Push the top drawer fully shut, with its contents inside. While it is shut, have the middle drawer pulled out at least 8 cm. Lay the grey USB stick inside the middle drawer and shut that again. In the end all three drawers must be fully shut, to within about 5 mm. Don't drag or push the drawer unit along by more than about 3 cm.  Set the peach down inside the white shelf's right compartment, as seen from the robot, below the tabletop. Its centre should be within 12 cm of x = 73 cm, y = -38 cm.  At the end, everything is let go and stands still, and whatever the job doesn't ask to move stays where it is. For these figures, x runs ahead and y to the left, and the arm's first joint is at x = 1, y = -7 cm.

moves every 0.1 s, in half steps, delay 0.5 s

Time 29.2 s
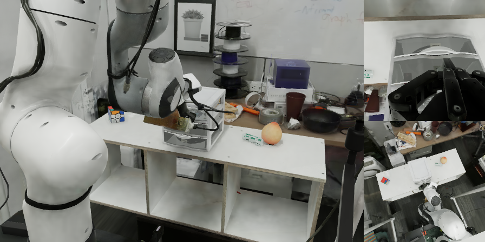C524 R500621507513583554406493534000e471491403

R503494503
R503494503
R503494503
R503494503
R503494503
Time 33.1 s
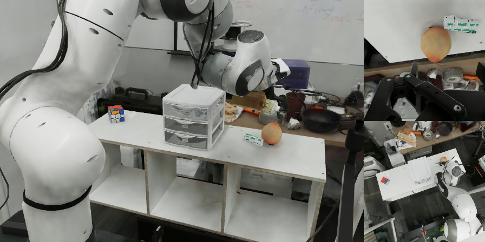C524 R578613517531584544418501557088e491507411

R496538483492498506500
R499534486494498505500
R500522490
R501510494
R498502501
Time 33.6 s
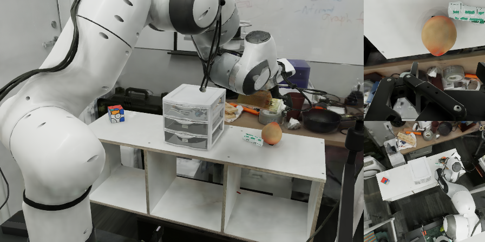C524 R580614520530585544417500556088e494512414

R497496503
R497496503
hold
hold
hold
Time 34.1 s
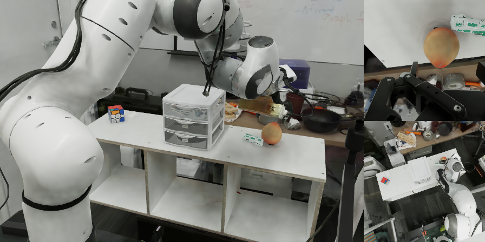C524 R581619518528587542416500555088e496513413

R501512502
R505526506
R513552515
R520572527
R526584535
R532588541
R532574539
R529556535
